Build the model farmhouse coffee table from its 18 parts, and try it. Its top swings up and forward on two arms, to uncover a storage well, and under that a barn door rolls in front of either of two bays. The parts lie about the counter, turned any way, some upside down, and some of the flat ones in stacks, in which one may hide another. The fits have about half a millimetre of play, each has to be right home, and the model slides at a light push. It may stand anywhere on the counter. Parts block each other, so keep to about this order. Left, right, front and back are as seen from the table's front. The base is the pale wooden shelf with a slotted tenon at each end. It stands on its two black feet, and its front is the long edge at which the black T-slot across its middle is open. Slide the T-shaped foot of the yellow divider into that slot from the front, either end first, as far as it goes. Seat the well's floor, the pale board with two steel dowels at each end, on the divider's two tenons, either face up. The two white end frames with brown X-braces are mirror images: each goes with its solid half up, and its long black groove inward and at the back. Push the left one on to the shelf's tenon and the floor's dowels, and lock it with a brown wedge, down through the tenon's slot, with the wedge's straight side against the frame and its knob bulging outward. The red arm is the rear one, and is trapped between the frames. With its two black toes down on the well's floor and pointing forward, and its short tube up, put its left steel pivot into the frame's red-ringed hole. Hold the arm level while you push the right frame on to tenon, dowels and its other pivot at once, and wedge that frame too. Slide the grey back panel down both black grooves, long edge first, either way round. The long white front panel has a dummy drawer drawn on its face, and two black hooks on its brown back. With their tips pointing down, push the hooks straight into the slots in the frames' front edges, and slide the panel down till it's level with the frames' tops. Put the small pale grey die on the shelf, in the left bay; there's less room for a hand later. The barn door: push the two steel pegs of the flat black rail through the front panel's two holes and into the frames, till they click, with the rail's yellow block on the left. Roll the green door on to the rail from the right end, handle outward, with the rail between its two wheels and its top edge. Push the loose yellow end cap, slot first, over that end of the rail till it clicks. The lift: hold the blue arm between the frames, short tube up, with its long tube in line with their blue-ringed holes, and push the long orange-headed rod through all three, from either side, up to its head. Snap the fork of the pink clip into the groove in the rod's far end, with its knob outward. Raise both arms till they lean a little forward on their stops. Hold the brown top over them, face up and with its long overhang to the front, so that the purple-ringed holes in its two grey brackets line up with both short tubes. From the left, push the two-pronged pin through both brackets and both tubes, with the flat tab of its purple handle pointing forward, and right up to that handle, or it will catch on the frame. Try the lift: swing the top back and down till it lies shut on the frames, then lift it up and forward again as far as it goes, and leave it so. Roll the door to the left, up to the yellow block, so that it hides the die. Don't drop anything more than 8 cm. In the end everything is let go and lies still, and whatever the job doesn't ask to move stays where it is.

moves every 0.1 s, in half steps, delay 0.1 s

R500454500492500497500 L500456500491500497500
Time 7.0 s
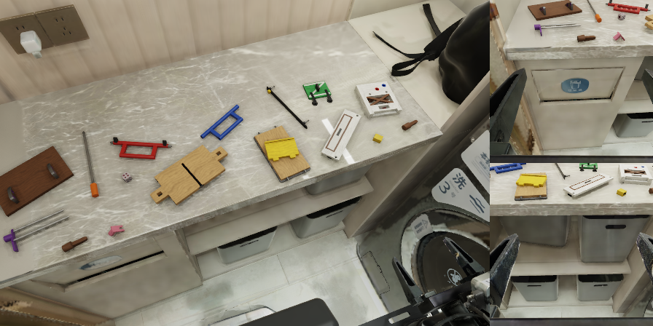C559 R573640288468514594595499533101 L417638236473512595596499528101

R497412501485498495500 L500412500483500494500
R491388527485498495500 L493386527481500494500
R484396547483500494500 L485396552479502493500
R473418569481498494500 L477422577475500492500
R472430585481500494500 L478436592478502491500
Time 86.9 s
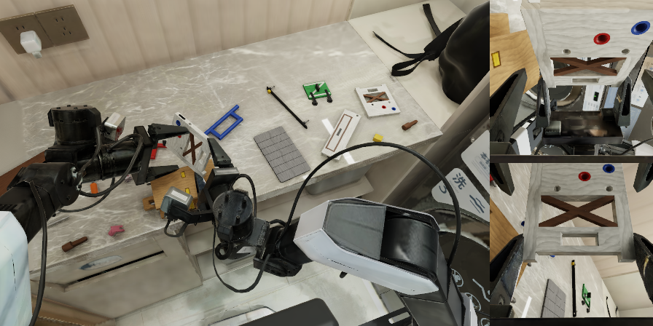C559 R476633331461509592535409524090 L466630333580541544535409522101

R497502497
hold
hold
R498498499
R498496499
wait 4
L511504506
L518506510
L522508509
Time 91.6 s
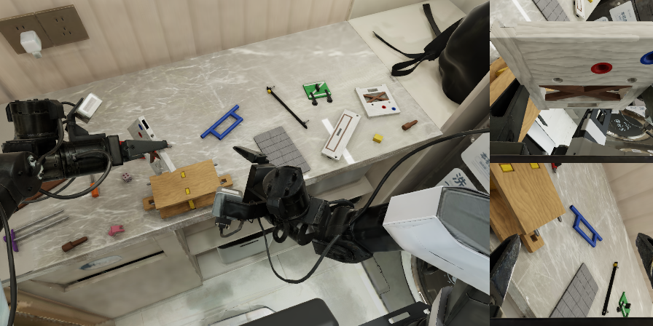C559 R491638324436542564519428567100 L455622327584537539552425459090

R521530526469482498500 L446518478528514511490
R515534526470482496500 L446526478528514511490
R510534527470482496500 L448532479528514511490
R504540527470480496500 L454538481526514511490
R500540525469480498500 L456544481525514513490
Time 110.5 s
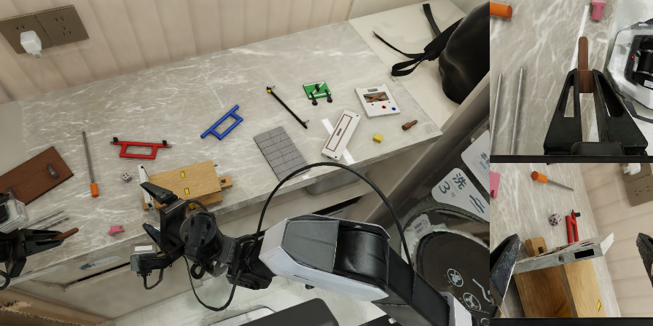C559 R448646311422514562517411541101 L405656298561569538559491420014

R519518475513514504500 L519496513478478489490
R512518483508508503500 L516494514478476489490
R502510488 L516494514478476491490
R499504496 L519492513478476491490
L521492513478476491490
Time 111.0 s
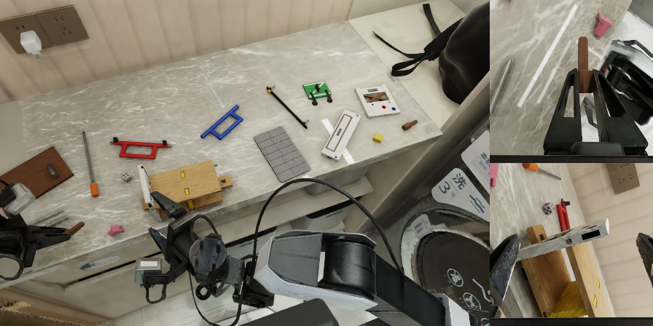C559 R451648308426508567522409535101 L409655301560571536574467441014

L521492513478478491490
R499502497 L521492513478478489490
R499502497 L521494513477476488490
L521498513474476489490
L523496514476476490490
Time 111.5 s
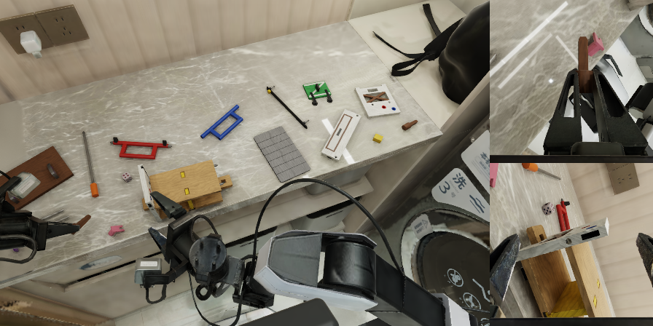C559 R451648308426508567522409535101 L413653303559573534581449470014

L523494514477476488490
L521494513477478488490
L520494515477478488490
L522496516476476490490
L523496514476476490490
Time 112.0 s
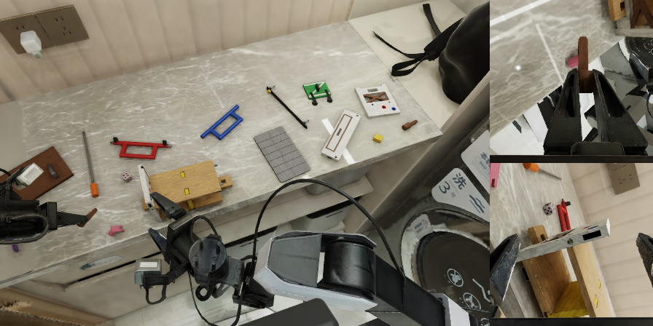C559 R450649308426508567522409535101 L417652307559574532578437502014

L525494513477476488490
L523494514477476488490
L523494514476478490490
L523496514476476490490
L525496514477476488490
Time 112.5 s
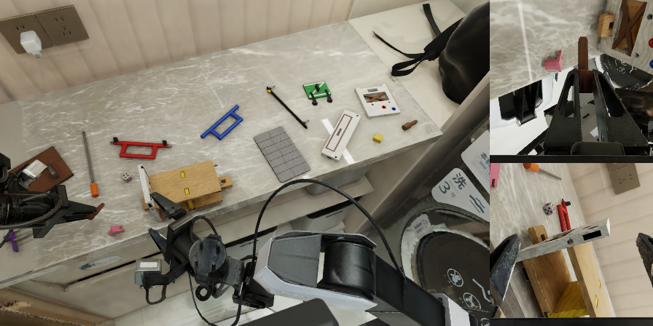C559 R450649308426508567522409535101 L422650310559575530566434535014

L523496514477478488490
L523496514477476488490
L523498514477476488490
L525498514477478488490
L525496514475476487490
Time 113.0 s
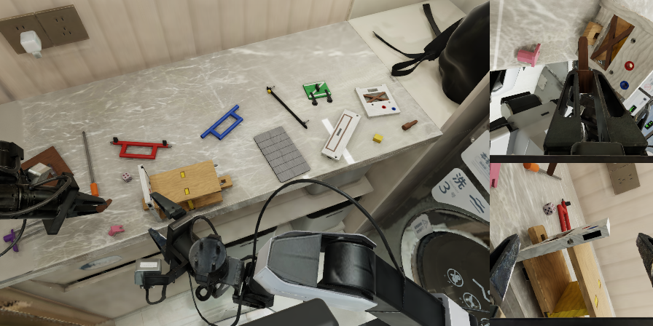C559 R450649308426508567522409535101 L426649313561575527547439563014

L523498512475476487490
L523498512477478488490
L523500512477476488490
L523500512477476488490
L522500511477478488490
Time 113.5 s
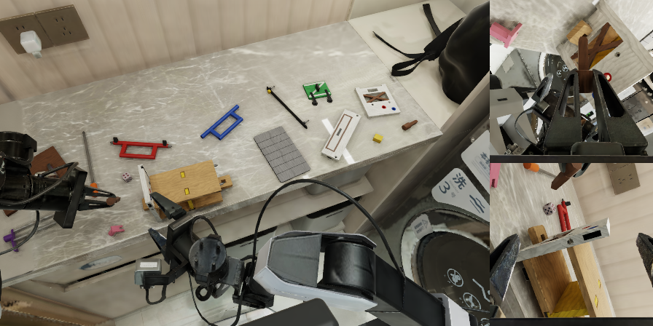C559 R450649308426508567522409535101 L431648315562574525522452585014

L522500511475476487490
L522502509475476487490
L522502509477476488490
L520504509477476488490
L520504509477478488490
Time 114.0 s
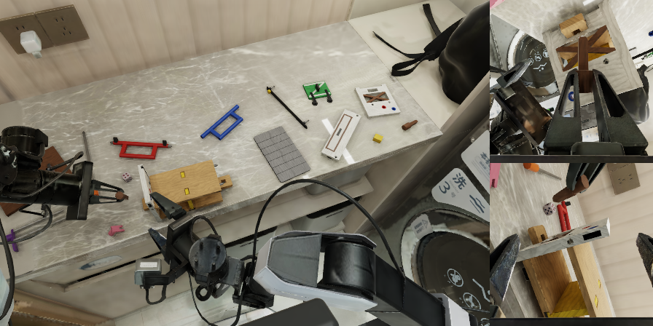C559 R450649308426508567522409535101 L435648317565572524496473596014

L518506508477478488490
L519508506474476489490
L520508504474476489490
L519508506477476488490
L517510506488486492490
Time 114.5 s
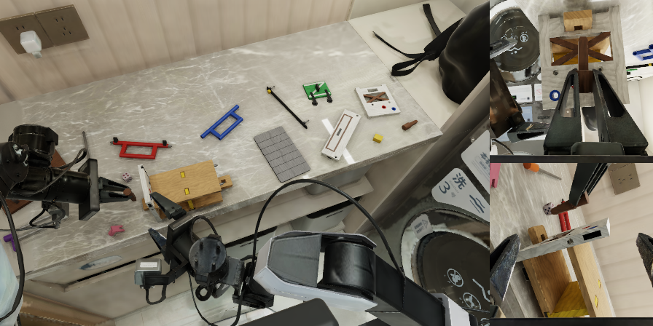C559 R450649308426508567522409535101 L438649319567571523471496596014

L518510504
L518510502498500499490
L518508504
L516508503
L512506502
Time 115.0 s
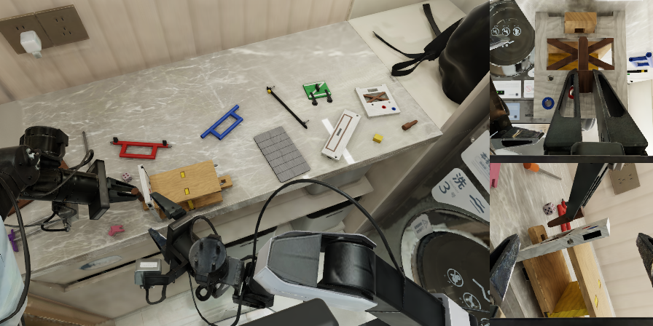C559 R450649308426508567522409535101 L441652320567570523469499595014

L508504501
L506502500
L506500500
L504500499
L504502499
L504502499
L504502499
L504500501
L504500501
L504500499
L504500499
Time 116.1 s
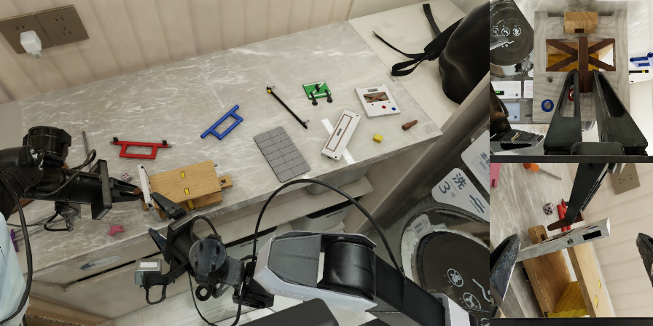C559 R450649308426508567522409535101 L441652320567570523469499595014

L504502499
L510506501
L514508502499500497490
L516510501497502495490
L513508500
L508504501
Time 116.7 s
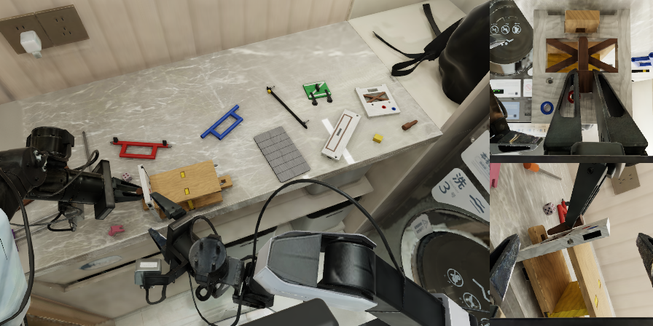C559 R450649308426508567522409535101 L443653321568569522469500595014

L506502500
L506502500
L506500500
L506500500
L506500500
L506502500
L506502500
L506500500
L506500500
L506500500
L506500500
L506502500
L506506500
L506510500500504500490
L506514500
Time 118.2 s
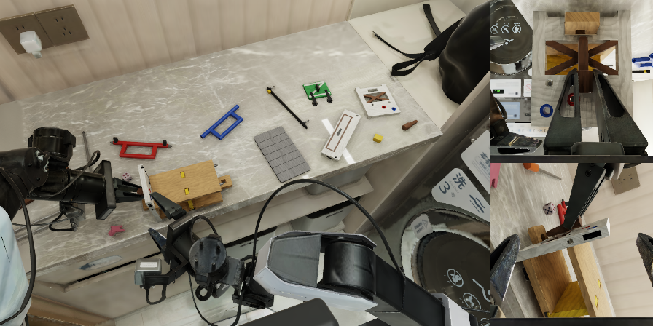C559 R450649308426508567522409535101 L443653321568570522469500595014

L509518499
L508516501
L507516498
L506518500
L504518499
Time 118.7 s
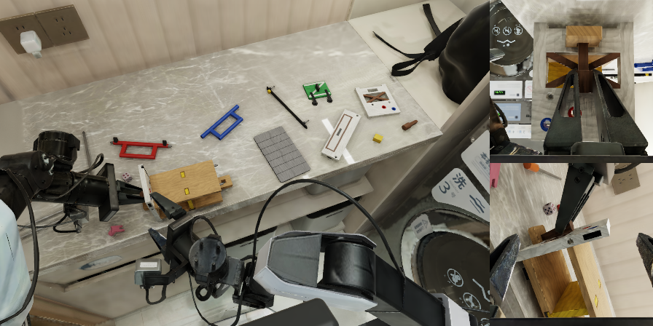C559 R450649308426508567522409535101 L444657321569569522470500595014

L504514499
L504514499
L504518499
L504514499
L504512499
